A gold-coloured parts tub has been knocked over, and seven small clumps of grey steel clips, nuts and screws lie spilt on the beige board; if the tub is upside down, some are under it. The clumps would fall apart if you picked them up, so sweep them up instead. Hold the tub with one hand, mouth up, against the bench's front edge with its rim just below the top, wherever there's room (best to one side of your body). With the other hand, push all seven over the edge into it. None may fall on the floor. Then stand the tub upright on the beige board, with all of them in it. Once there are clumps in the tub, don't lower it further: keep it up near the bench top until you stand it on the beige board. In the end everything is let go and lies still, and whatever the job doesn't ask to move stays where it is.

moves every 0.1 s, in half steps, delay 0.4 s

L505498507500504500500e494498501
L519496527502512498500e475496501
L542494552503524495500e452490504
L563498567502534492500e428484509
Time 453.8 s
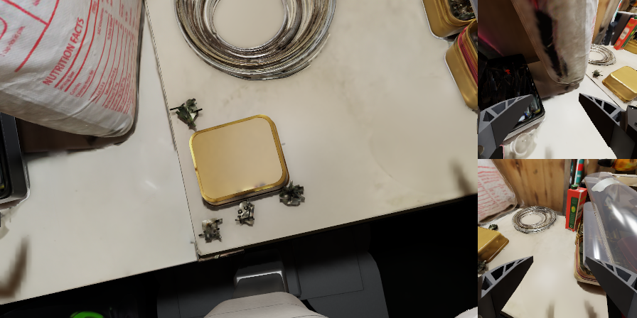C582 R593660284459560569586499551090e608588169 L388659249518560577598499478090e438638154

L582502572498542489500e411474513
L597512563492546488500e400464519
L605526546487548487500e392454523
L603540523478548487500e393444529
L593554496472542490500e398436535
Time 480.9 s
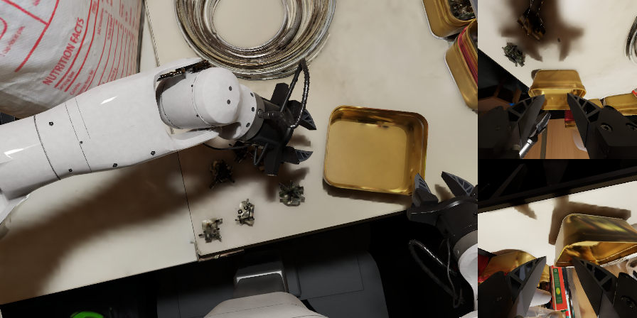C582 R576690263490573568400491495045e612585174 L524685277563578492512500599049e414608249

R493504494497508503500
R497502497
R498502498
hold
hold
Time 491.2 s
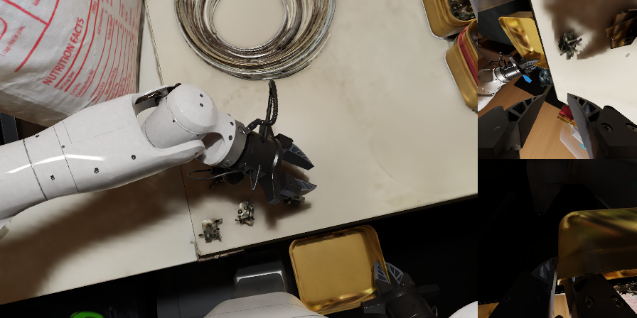C582 R560724221477575562403488478003e603603167 L524684259576560476489549586049e408612243

L490494473450470495500e480508471
L489496477450468495500e478508469
L486498479448468495500e478506469
L483500484448466495500e478506469
L480502487448466496500e478504469
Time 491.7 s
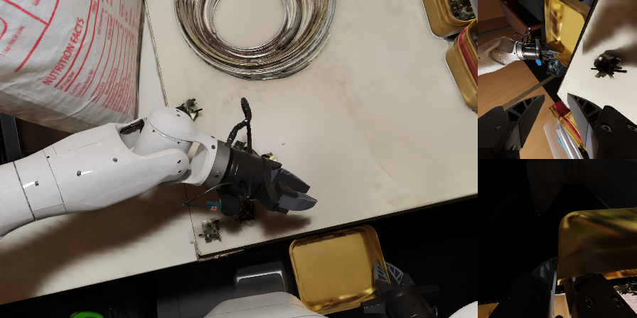C582 R560724221477575562403488478003e603603167 L523681251586543474475581554049e403614237

L480506489445468498500e481504467
L477508491445468498500e481504467
L475510492445466498500e481502467
L473514492447466498500e481500467
L471516493448468496500e483500467
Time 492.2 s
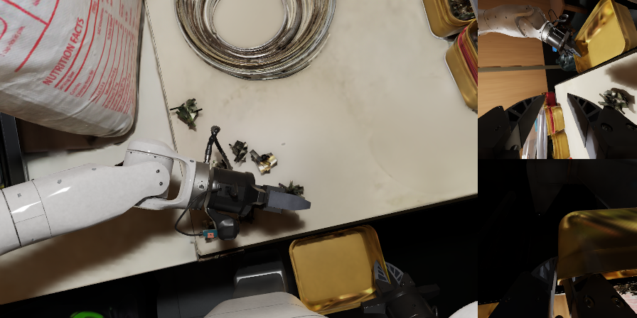C582 R560724221477575562403488478003e603603167 L520680248595529485471596502049e398615229

L469520493448468496500e483498467
L466524495449470499500e484496470
L465526492449470499500e484496470
L463526492451470499500e484494470
L464528488453472500500e486494470
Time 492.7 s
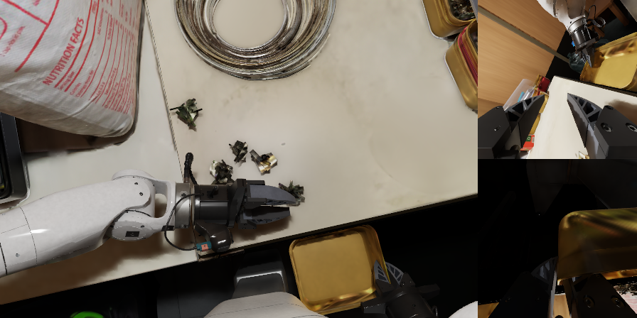C582 R560724221477575562403488478003e603603167 L514682248598522502482585450049e394615221

L466526488455472498500e488494473
L464528486457474499500e488494473
L465528484459476499500e489494475
L466526486462476498500e489494477
L469524485464478498500e490494479
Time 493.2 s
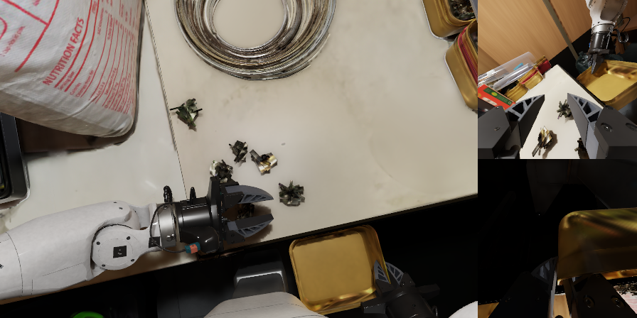C582 R560724221477575562403488478003e603603167 L506688247595524518502555416049e390614215

L469524483467480499500e492494480
L471522483472480498500e492494482
L475520484474482498500e493494484
L478518487478486499500e495494487
L482514488482488500500e494496488
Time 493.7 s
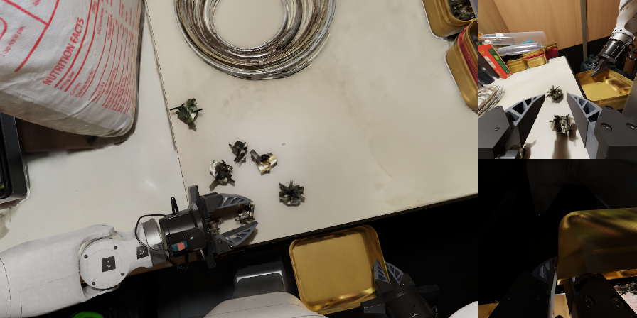C582 R560724221477575562403488478003e603603167 L497694245591531529523523405049e388613209

L484512488486490499500e496496489
L488508489490494500500e498496491
L491506494494496501500e497498495
L497502497e498498498
hold
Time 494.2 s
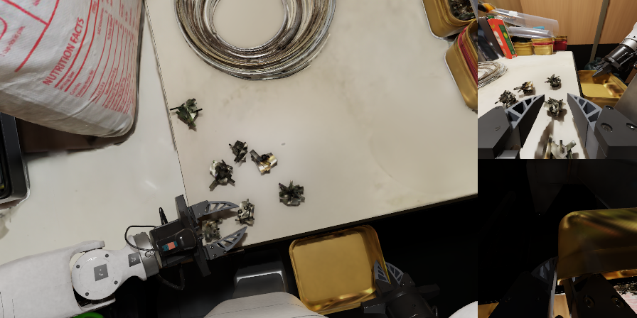C582 R560724221477575562403488478003e603603167 L492698243587536535536504407049e387612206

hold
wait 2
L498506498498500500520
L498510498500500500520
L501518496500500500531
L503522497500498500521
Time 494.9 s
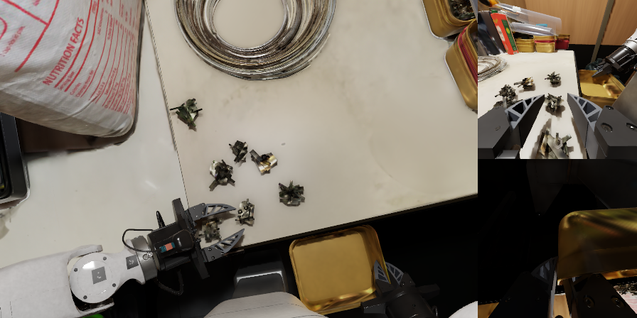C582 R560724221477575562403488478003e603603167 L491699242586537536538500408049e386612205

L503516497500500500511
L503514497
L502516500
L502518498
L502516498
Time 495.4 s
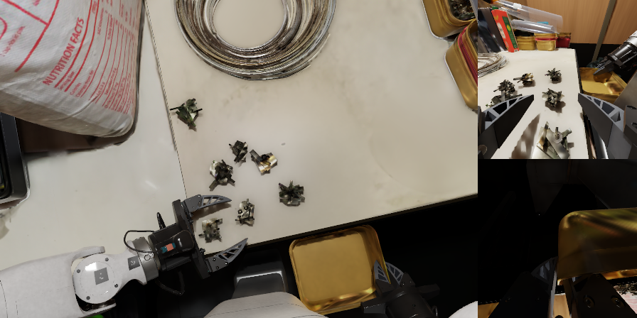C582 R560724221477575562403488478003e603603167 L490702242585537537539500408087e388613206

L502514500
L502512500
L502510500
L502510500
L502508502
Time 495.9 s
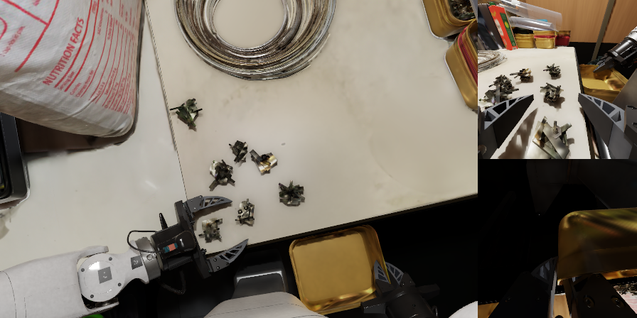C582 R560724221477575562403488478003e603603167 L490706241586537536539500408088e389616207

L502508502
L502508502
L502508502
L502506502
L502506502
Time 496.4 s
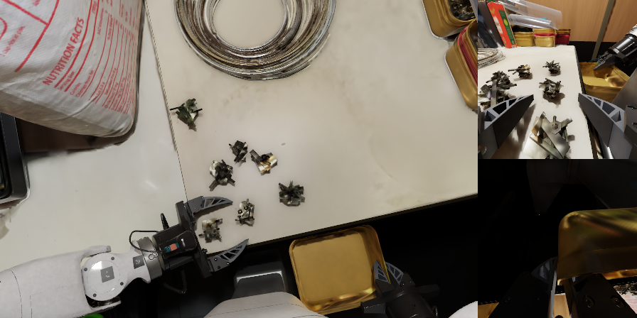C582 R560724221477575562403488478003e603603167 L490709241586537536539500408088e390618207

L503506503
L503506503
L501506504
L501508504
L502508502
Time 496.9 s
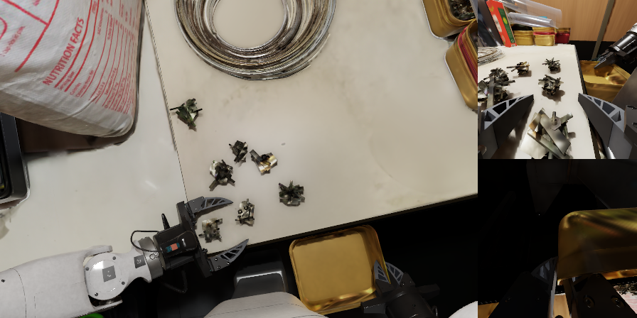C582 R560724221477575562403488478003e603603167 L490711241586537536539500408088e391619208

L502508502
L500506502
L498506502
L496506501
L496506501
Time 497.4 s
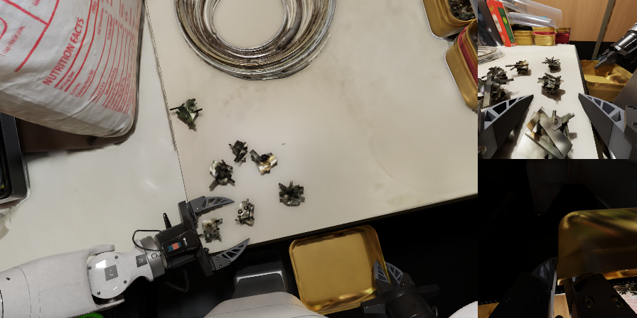C582 R560724221477575562403488478003e603603167 L491712241586536536539500408088e392620208

L496506501
L496506501
L496506501
L496506501
L498506500
L498506500
L496506501
L496506501
L496506499
L503500503
L509492506
L518494510500498502500
L526494514
L530494513
L530494511
L530494513500498498500
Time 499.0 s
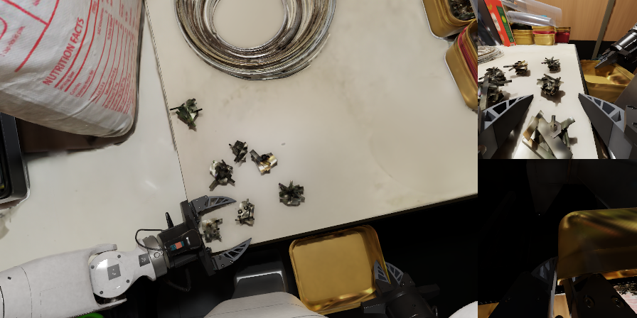C582 R560724221477575562403488478003e603603167 L492712242585538536539500408088e392620209

L532494513
L532494511
L532494511
L534494512
L534496512
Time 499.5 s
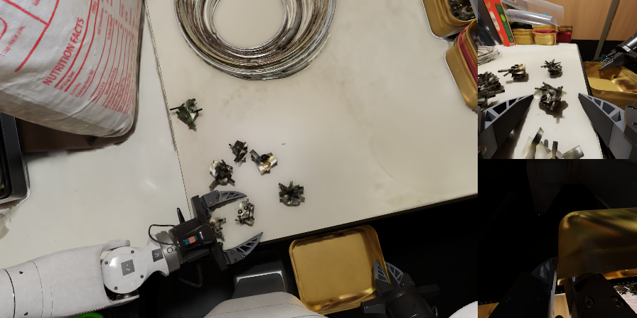C582 R560724221477575562403488478003e603603167 L498712244585538537540500408088e395623210

L530496511
L530496511
L532496511
L535494510500502498500
L531496509
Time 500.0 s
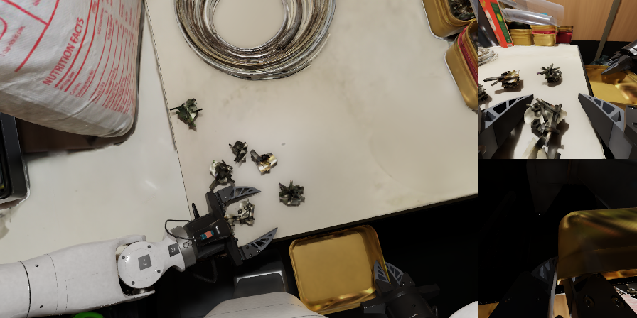C582 R560724221477575562403488478003e603603167 L505711247585538537540500408088e398626213

L531496507502506498500
L534496505502508498500
L534494505500508498500
L531494507500508498500
L530494503502514498500
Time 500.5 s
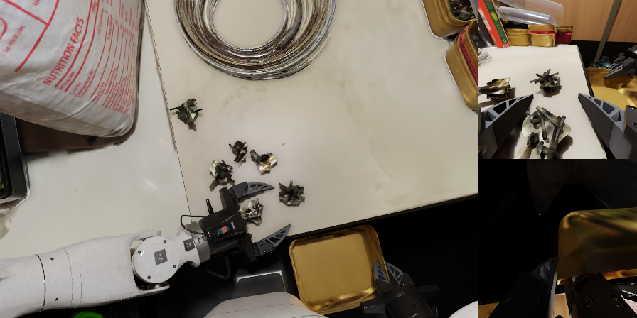C582 R560724221477575562403488478003e603603167 L512712248585538536539500408088e401628215

L531496497502518498500
L532496495502520498500
L528496494500518500500
L528496494500518500500
L528496492502522498500
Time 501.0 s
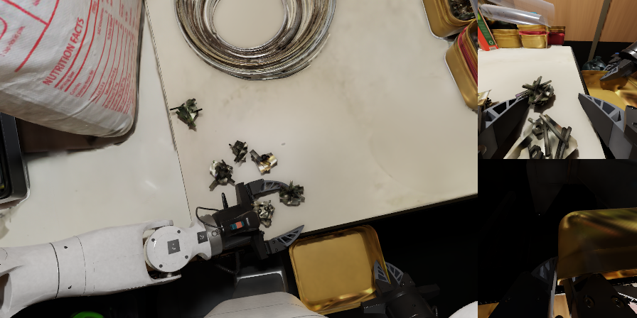C582 R560724221477575562403488478003e603603167 L519711248588537528530500405088e405630219

L531496490502524498500
L521496497500516498500
L522496495500516498500
L525498489502522500500
L533496491502524500500
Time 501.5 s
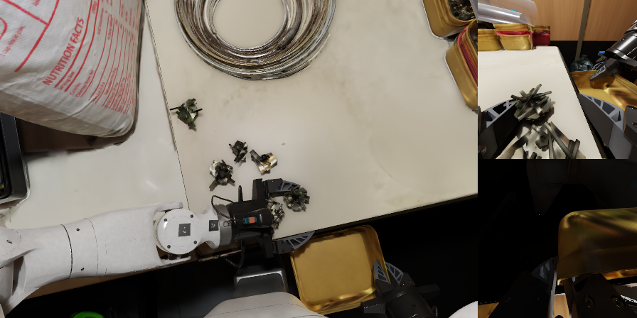C582 R560724221477575562403488478003e603603167 L526711245592537512513500401088e409630225

L529496488500524498500
L528496484500524498500
L527496481502524500500
L519496488502516498500
L517496487500516498500
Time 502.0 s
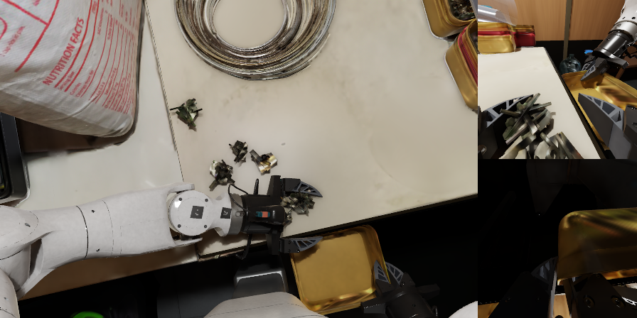C582 R560724221477575562403488478003e603603167 L531711243593537496495499400088e415630231

L517500479500520500500
L523496479502522498500
L518496484502518498500
L517498481500518500500
L517498477500520500500
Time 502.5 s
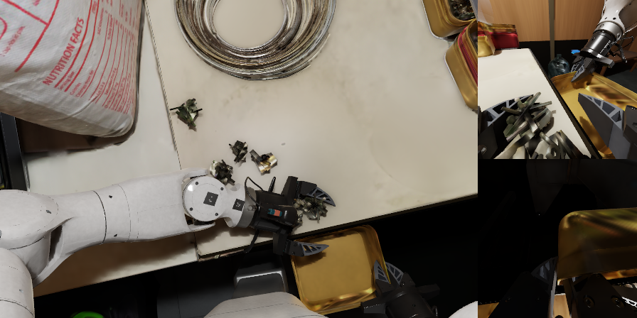C582 R560724221477575562403488478003e603603167 L536711238591537480478499402088e421631235

L520496476500522498500
L517496479500518498500
L517498479502516500500
L518498475502518500500
L518496473500522498500
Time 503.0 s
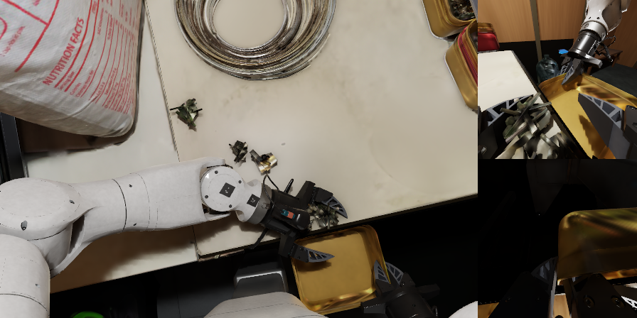C582 R560724221477575562403488478003e603603167 L540711233586537465462499407088e428631239

L517496477500520498500
L517498477500518498500
L516498473500520498500
L517498471500520500500
L518496473500518500500
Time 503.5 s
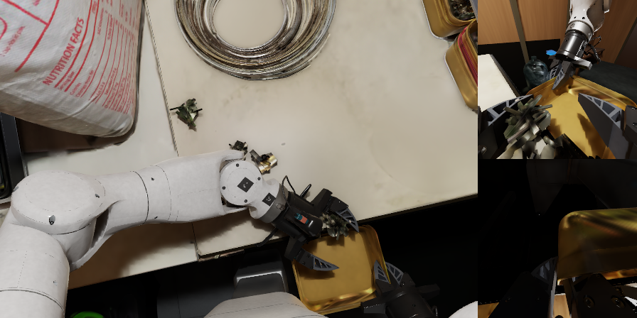C582 R560724221477575562403488478003e603603167 L543711227579537451448499415088e436631242

L516496473500518498500
L514498472500518498500
L514498472500518500500
L516498475500516500500
L512498482500512498500
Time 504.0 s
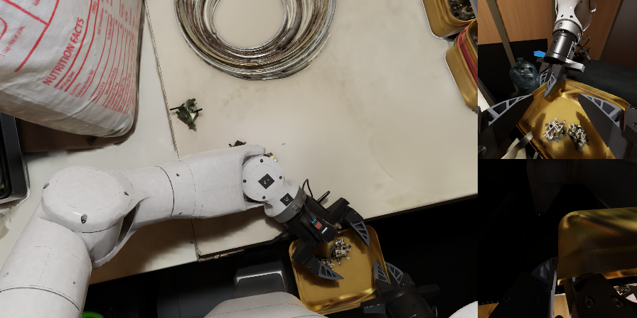C582 R560724221477575562403488478003e603603167 L547711221570537439435499424088e445632243

L506486491500506498500
L502474500
L500468508
L499468512
L500468510
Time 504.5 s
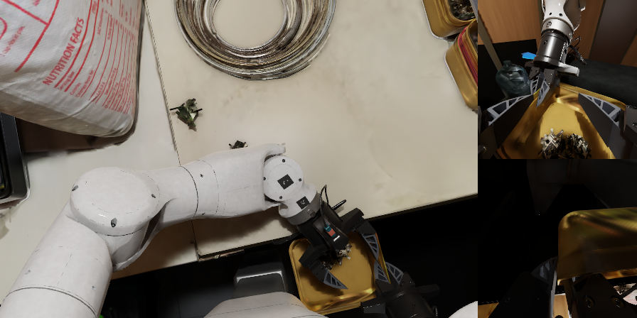C582 R560724221477575562403488478003e603603167 L549711216562537431426500433088e453632243

L498468510
L498474508
L501486506
L501494504
L502496502
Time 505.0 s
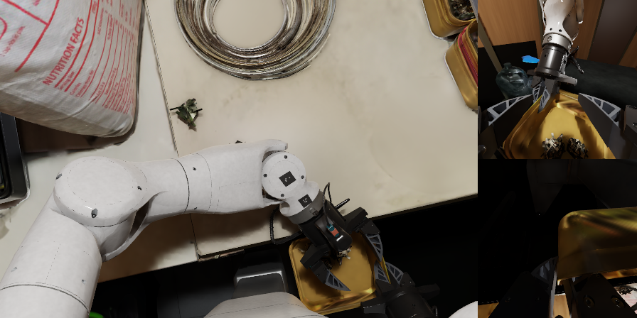C582 R560724221477575562403488478003e603603167 L549704216562537431426499433088e449629246

L502496502
L502496502
hold
hold
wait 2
L504496499498498498500e497504497
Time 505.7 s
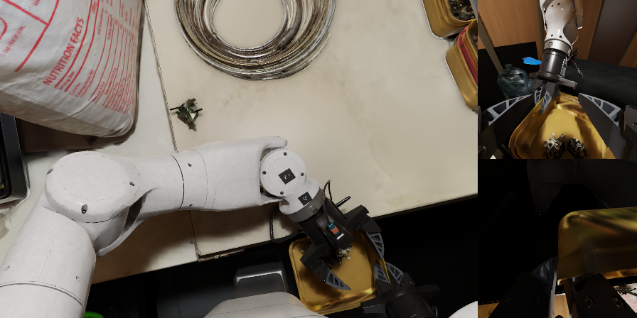C582 R560724221477575562403488478003e603603167 L549702217562537431426500433088e447628247

L516486500495490495500e487512487
L531472501488478489500e473526474
L539460509483466484500e459538456
L538454523479456483500e448546439
L527452543477448483500e439548425
L509456568477440485500e432546409
L481470592478434489500e427540396
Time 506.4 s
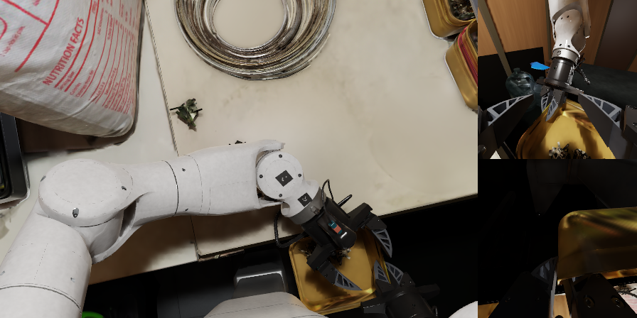C582 R560724221477575562403488478003e603603167 L554697219571530437433501425088e444631243

L447486607481430494500e423530386
L411506613483430502500e422516380
L377524612488432510500e423502378
L350536602493436515500e428488381
L331542585496440520500e433476389
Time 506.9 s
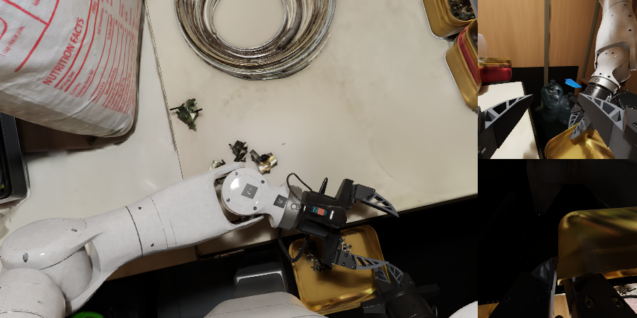C582 R560724221477575562403488478003e603603167 L556686237597511477478493403088e428641223

L326540566497448524500e438464400
L334534547498456526500e445458414
L351524534503466525500e454458430
L377514520503474521500e463462447
L407510512502482517500e472468461
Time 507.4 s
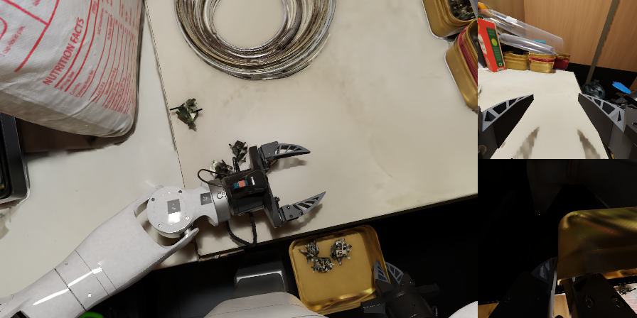C582 R560724221477575562403488478003e603603167 L522692265592522533536489407088e411639196

L447506500500490510500e484480478
L478504497e494492490
L497502495
hold
hold
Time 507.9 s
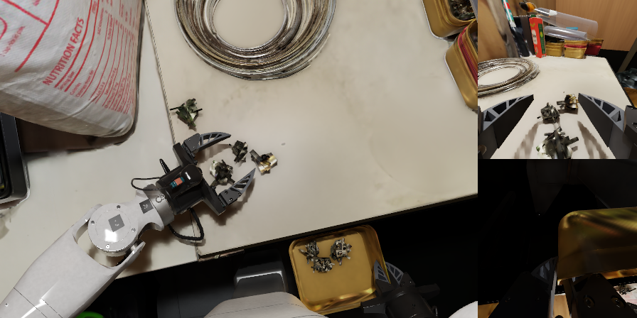C582 R560724221477575562403488478003e603603167 L491696273576536555559500419088e401631182

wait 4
L500512500
L500524500
L502532498
L504522499
L504522499
L504526499
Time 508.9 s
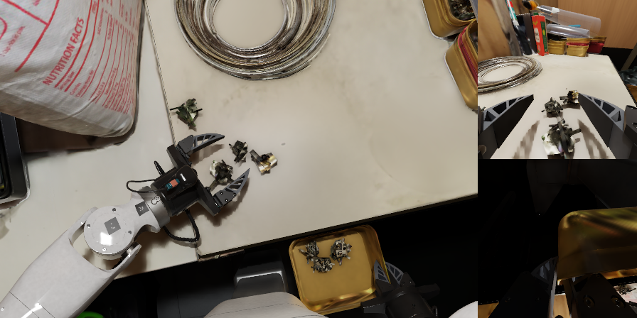C582 R560724221477575562403488478003e603603167 L489697273574537556560500420088e400630181

L504532499
L504522499
L504522499
L504526499
L504530499
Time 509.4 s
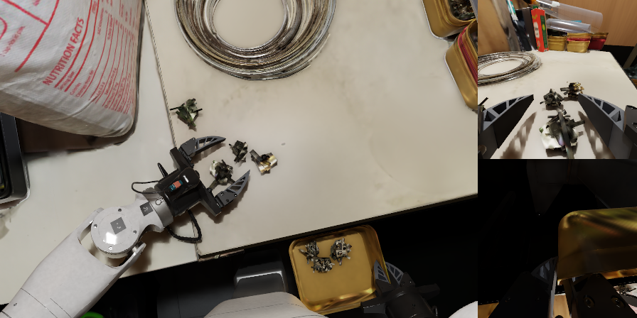C582 R560724221477575562403488478003e603603167 L489704273574537556560500420088e403633182

L504522499
L516510493500516500500
L527502490500532500500
L528496496502534500500
L528496496502534500500
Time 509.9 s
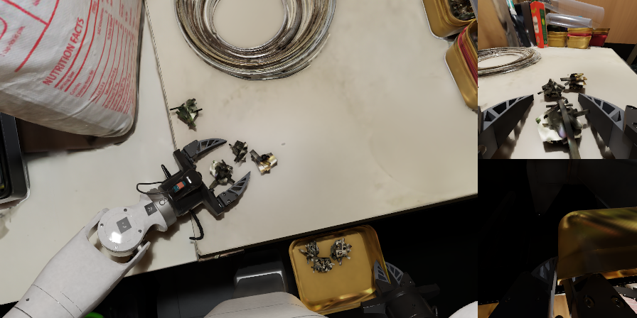C582 R560724221477575562403488478003e603603167 L489710273574537556560500420088e406636184

L519498496500522500500
L518498500502520500500
L525500489500526500500
L524498495500522498500
L524498495502520498500
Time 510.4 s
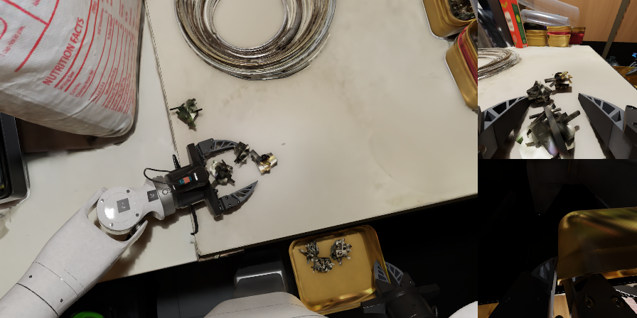C582 R560724221477575562403488478003e603603167 L495711270585537536539500408088e407637192

L527500488500524500500
L529498488500524500500
L528496492502524500500
L528498486500524500500
L527498488500524498500
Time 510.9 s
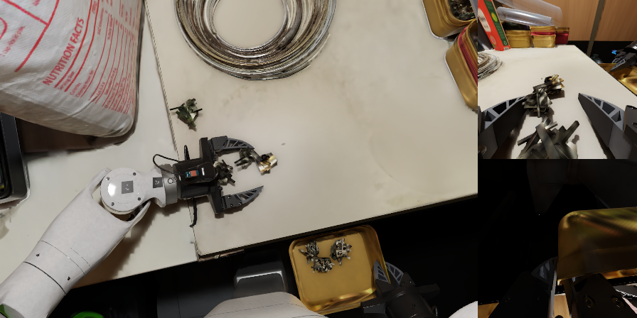C582 R560724221477575562403488478003e603603167 L500711267591537519520500402088e409639199

L526500483500526498500
L526500483502526500500
L524498485502524500500
L524498483500524500500
L523498480500526500500
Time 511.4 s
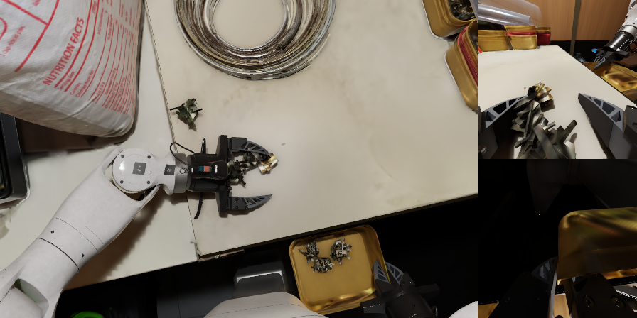C582 R560724221477575562403488478003e603603167 L506711263593537499499500400088e414640207

L522498482500524500500
L520498482500524500500
L521500478500524500500
L521500480502524500500
L521498478502522500500
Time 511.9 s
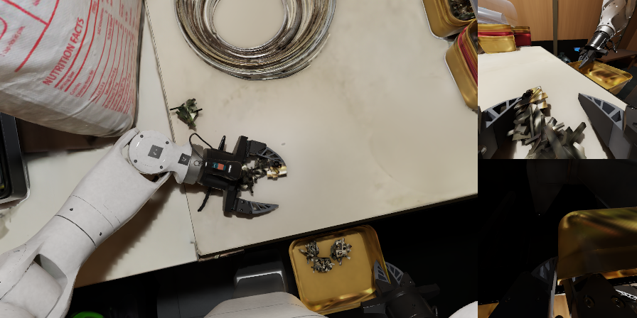C582 R560724221477575562403488478003e603603167 L512711258590537479477500403088e420641216

L521498478500518500500
L522500476500518500500
L519500480500516500500
L519498480500514500500
L519500478500512500500
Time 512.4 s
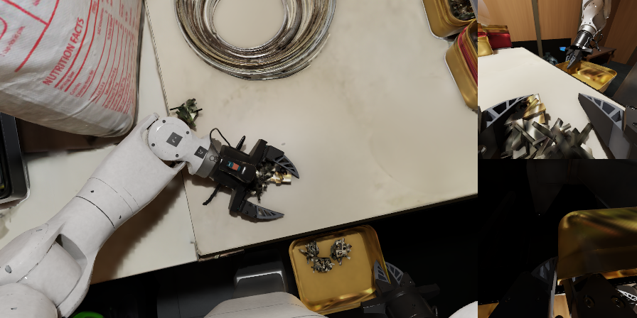C582 R560724221477575562403488478003e603603167 L516711253585537462459500409088e426641222

L520500476500512500500
L517500477500510500500e510494519
L517500477500510500500e508492518
L515502477502512500500
L519498478500510498500
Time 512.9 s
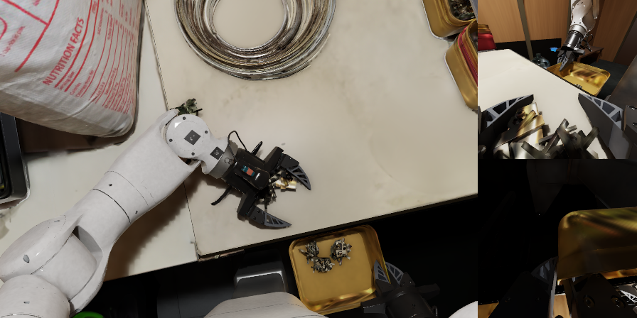C582 R560724221477575562403488478003e603603167 L521711247580537452449500414088e431641225

L519498478500508500500
L517500477500508500500
L520500474500510500500
L521500472500510500500
L518500475500508500500e510496512
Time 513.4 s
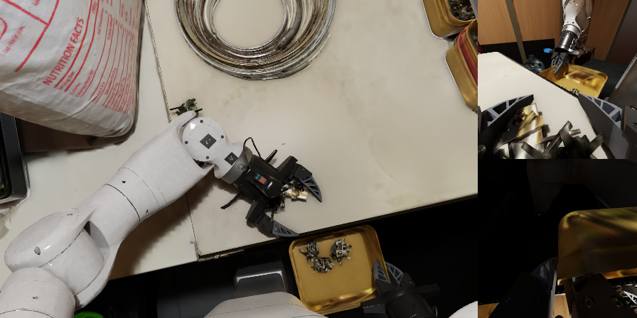C582 R560724221477575562403488478003e603603167 L525711242576537446442500419088e434641228

L518500475500506500500e508494512
L517500477500508500500
L520498476500508500500
L519500478500506500500
L517500477500506500500
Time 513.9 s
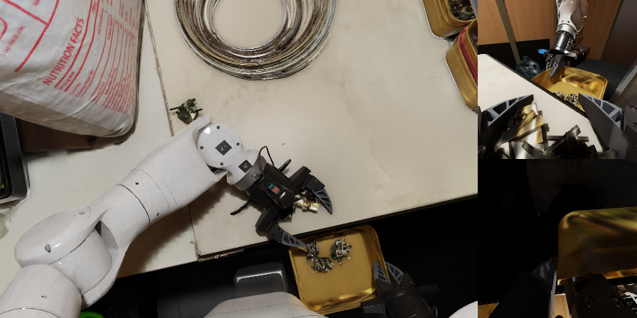C582 R560724221477575562403488478003e603603167 L530711236572537441437500422088e437641229

L520500474500506500500
L520500474500506500500
L520500476498506500500
L520500476500506500500
L518500473500506500500
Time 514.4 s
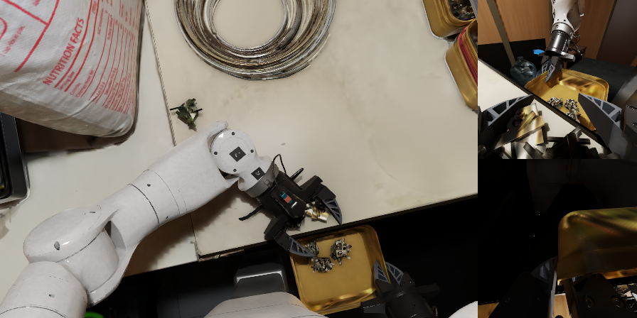C582 R560724221477575562403488478003e603603167 L534711231569537438433500425088e439641229

L521498472500506500500
L520498476
L520498476500506498500
L518500473498506500500e515498505
L520500474498506500500
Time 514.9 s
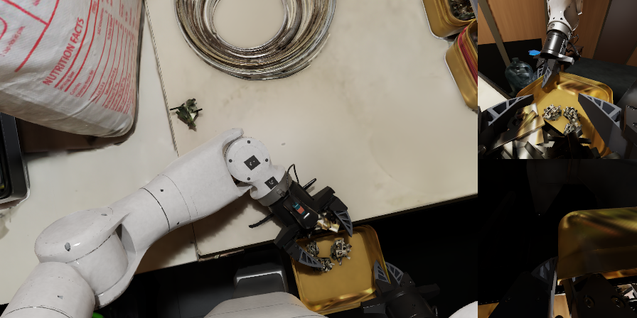C582 R560724221477575562403488478003e603603167 L538711226566538435430500428088e442642229

L517502479
L517500479502504500500
L518500475
L520498476500506498500
L517500477
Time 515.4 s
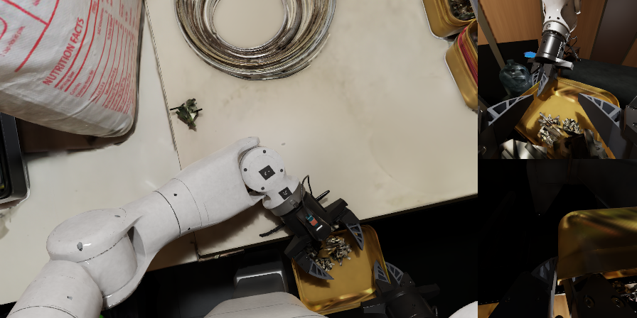C582 R560724221477575562403488478003e603603167 L543711220564537433428500431088e446642229

L512500484
L504488493
L500476500
L497472505
L496472509
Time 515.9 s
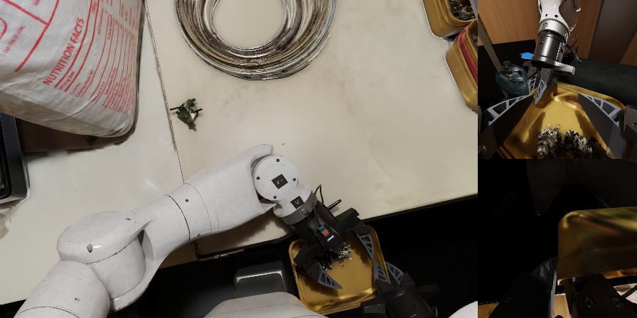C582 R560724221477575562403488478003e603603167 L547711216562537431426501433088e448643228

L496470509
L496470509
L496476507
L497488503
hold
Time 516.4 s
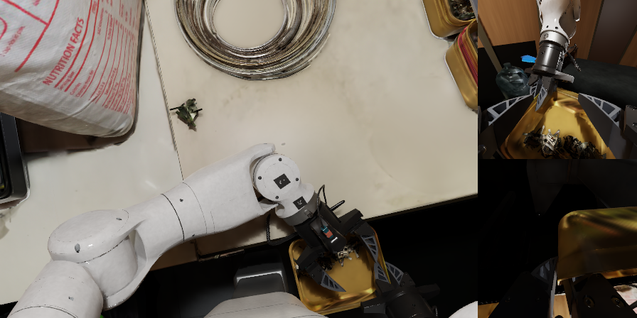C582 R560724221477575562403488478003e603603167 L547705216562537431426500433088e445642229

hold
hold
L500500502e500500502
L506498510498494500500e496500499
L513496517499486496500e488500497
